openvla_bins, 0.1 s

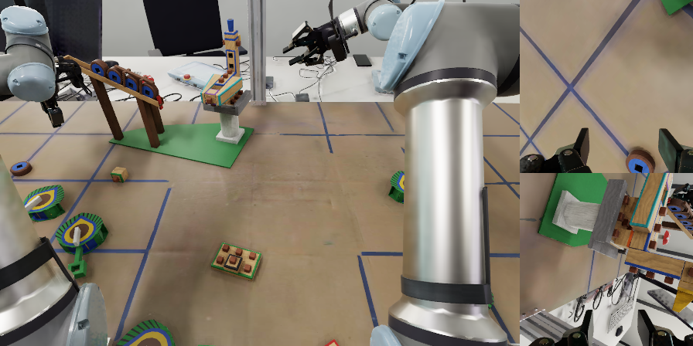R 92 -366 914, -86 30 41, -50 -52 -69, 43. L -606 -165 851, -37 49 79, 59 78 -20, 64. Camera 587, -1 -75 -67

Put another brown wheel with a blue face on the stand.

128 128 128 128 128 128 128 117 144 129 105 126 144 185
